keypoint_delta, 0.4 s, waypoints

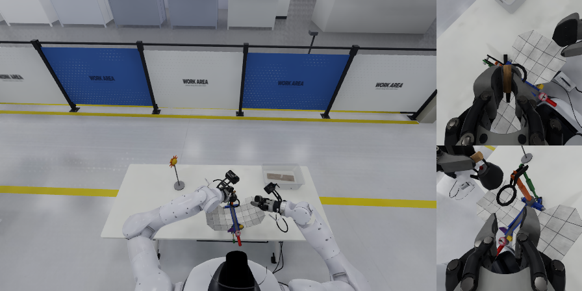R 195 974 543, -83 36 42, 55 46 69, 36. L 79 933 569, 54 66 53, 68 3 -73, 11. Camera 1323, 0 71 70, 100 0 0

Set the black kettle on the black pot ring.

R500500500498497497503502503 L517523495493500504510500488
